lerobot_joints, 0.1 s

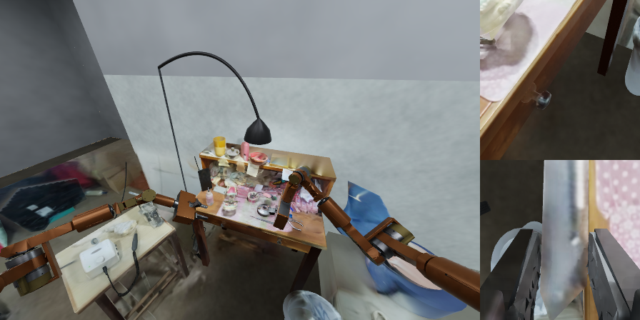R joints 142 -82 -111 -79 42 112 -25, 542 -183 227, 4 11 -99, 93 -36 -1, 15. L joints 50 65 -44 -81 -89 43 49, 608 179 227, 17 -79 -59, -98 -19 -3, 63. Base. Camera 68 -2 875, 85 0 -52, -1 -100 0
{"right_j1.pos": 142.2, "right_j2.pos": -81.5, "right_j3.pos": -110.8, "right_j4.pos": -79.2, "right_j5.pos": 42.0, "right_j6.pos": 111.7, "right_j7.pos": -25.5, "right_grip.pos": 18, "left_j1.pos": 49.6, "left_j2.pos": 65.1, "left_j3.pos": -44.1, "left_j4.pos": -80.5, "left_j5.pos": -88.9, "left_j6.pos": 42.8, "left_j7.pos": 49.4, "left_grip.pos": 75, "forward.pos": 0.0, "left.pos": 0.0, "turn_left.pos": 0.0}

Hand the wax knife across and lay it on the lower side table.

{"right_j1.pos": 145.8, "right_j2.pos": -86.2, "right_j3.pos": -113.7, "right_j4.pos": -74.0, "right_j5.pos": 40.6, "right_j6.pos": 109.5, "right_j7.pos": -27.0, "right_grip.pos": 0, "left_j1.pos": 46.5, "left_j2.pos": 66.0, "left_j3.pos": -42.1, "left_j4.pos": -80.5, "left_j5.pos": -88.4, "left_j6.pos": 46.8, "left_j7.pos": 48.7, "left_grip.pos": 64, "forward.pos": 0.0, "left.pos": 0.0, "turn_left.pos": 0.0}
